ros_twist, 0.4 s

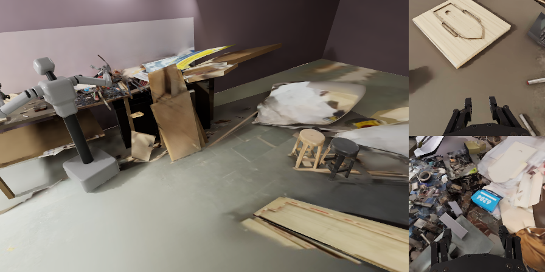R 359 -543 144, 72 40 -57, 48 -88 -1, 72. L 560 329 138, 74 -27 -61, -35 -94 0, 28. Camera -2399 723 1097, 49 -66 -57, -80 -60 0

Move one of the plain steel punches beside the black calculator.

right_twist: {linear: {x: 0.000, y: 0.000, z: 0.000}, angular: {x: 0.00, y: 0.00, z: 0.00}}
right_gripper: {position: 0.072}
left_twist: {linear: {x: -0.089, y: -0.083, z: -0.014}, angular: {x: 0.17, y: 0.32, z: -0.63}}
left_gripper: {position: 0.017}
